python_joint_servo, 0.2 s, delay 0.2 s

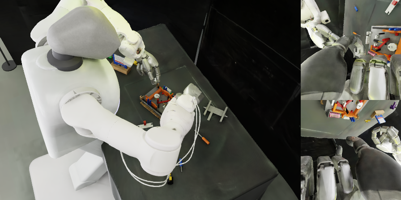R joints 114 -60 -43 109 -66 -18 -8, 467 -123 200, 11 56 -82, -99 5 -10, 21, tips -48 -81 197, -44 -108 196, -27 -77 97, -8 -80 92, 11 -86 81. L joints 111 -45 -32 118 -3 -24 -33, 375 -4 202, -22 -80 -55, 59 34 -73, 18, tips -45 80 193, -46 107 193, -27 78 98, -5 79 94, 13 85 84. Camera -59 -776 1223, 29 53 -80, 89 -46 1
right.servo_j([1.990, -1.046, -0.742, 1.906, -1.158, -0.312, -0.141])
right.gripper.move(0.021)
right.move_thumb(-0.048, -0.081, 0.197)
right.move_index(-0.044, -0.108, 0.196)
right.move_middle(-0.027, -0.077, 0.097)
right.move_ring(-0.008, -0.080, 0.092)
right.move_little(0.011, -0.086, 0.081)
left.servo_j([1.931, -0.784, -0.551, 2.051, -0.052, -0.416, -0.575])
left.gripper.move(0.018)
left.move_thumb(-0.045, 0.080, 0.193)
left.move_index(-0.046, 0.107, 0.193)
left.move_middle(-0.027, 0.078, 0.098)
left.move_ring(-0.005, 0.079, 0.094)
left.move_little(0.013, 0.085, 0.084)

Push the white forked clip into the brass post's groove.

right.servo_j([1.768, -1.084, -0.628, 2.020, -0.942, -0.662, 0.165])
right.gripper.move(0.024)
left.servo_j([1.936, -0.785, -0.417, 2.014, 0.359, -0.663, -0.673])
left.gripper.move(0.000)
